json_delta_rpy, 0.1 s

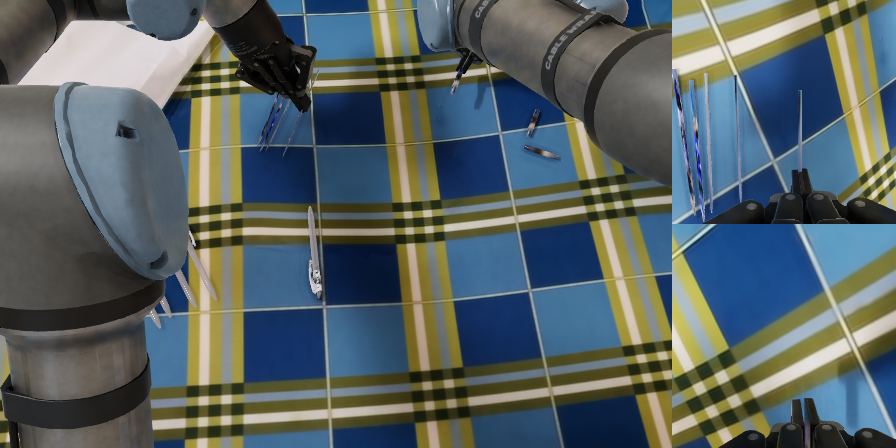R 746 -265 42, 12 19 -98, -44 -87 -22, 6. L 671 -19 67, -20 -46 -87, -35 -79 50, 1. Camera 2 -2 844, 51 -5 -86, -9 -100 1

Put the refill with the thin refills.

{"right": {"position": {"x": -10.6, "y": -18.6, "z": -0.4}, "rotation": {"roll": -1.4, "pitch": 1.1, "yaw": -0.2}, "grip": 0.00}, "left": {"grip": 0.00}}
